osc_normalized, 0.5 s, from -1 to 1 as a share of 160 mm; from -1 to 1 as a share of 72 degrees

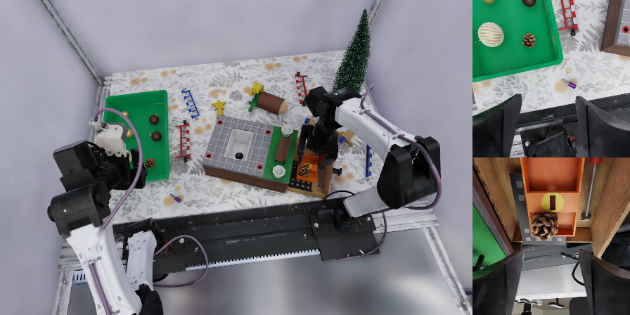R 183 -224 113, -6 5 -100, -36 -93 -2, 66. L 153 301 251, 73 -15 -66, -19 -98 1, 63. Camera -167 44 881, 46 -3 -89, -11 -99 -2

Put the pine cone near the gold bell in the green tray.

[0.016, 0.014, -0.152, -0.018, -0.035, -0.002, -0.54, 0.000, 0.000, 0.000, 0.000, 0.000, 0.000, -0.50]
